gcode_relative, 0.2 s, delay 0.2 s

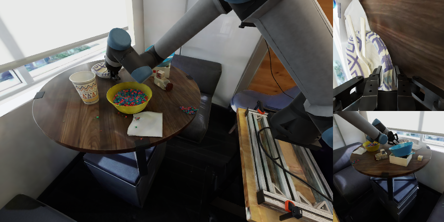R 847 -26 31, 56 -35 -75, -64 39 -66, 22. Camera 370 501 377, 21 -72 -66, -94 -34 8

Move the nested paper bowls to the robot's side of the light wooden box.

G91 G1 X1.1 Y-0.6 Z3.0 A0.0 B0.0 C0.0 S16.5
